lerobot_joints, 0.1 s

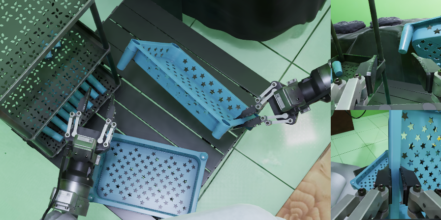R joints 30 7 -92 105 54 24 -64, 275 -156 330, -16 89 -43, 98 20 5, 12. L joints 78 -27 16 -129 -23 -17 -36, 385 106 338, 91 -40 -8, -41 -91 -5, 44. Camera 102 25 1334, 22 -4 -97, -19 -98 0
{"right_j1.pos": 29.7, "right_j2.pos": 7.5, "right_j3.pos": -92.0, "right_j4.pos": 105.3, "right_j5.pos": 54.3, "right_j6.pos": 24.2, "right_j7.pos": -63.9, "right_grip.pos": 12, "left_j1.pos": 78.0, "left_j2.pos": -27.0, "left_j3.pos": 15.8, "left_j4.pos": -129.4, "left_j5.pos": -23.2, "left_j6.pos": -17.0, "left_j7.pos": -36.0, "left_grip.pos": 44}

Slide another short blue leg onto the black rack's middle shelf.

{"right_j1.pos": 30.1, "right_j2.pos": 9.3, "right_j3.pos": -91.7, "right_j4.pos": 104.4, "right_j5.pos": 55.0, "right_j6.pos": 23.8, "right_j7.pos": -67.0, "right_grip.pos": 0, "left_j1.pos": 78.4, "left_j2.pos": -19.2, "left_j3.pos": 15.6, "left_j4.pos": -125.1, "left_j5.pos": -22.2, "left_j6.pos": -27.2, "left_j7.pos": -27.6, "left_grip.pos": 45}
